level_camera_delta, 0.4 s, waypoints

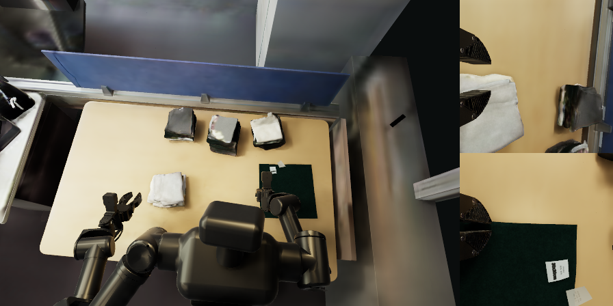R 184 1398 303, 0 92 38, 100 0 -1, 9. L -445 1240 245, 14 69 71, 99 -11 -9, 35. Camera 1424, 1 94 35, 100 -1 0

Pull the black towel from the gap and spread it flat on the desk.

R500492499500500500526 L500500500500500500501
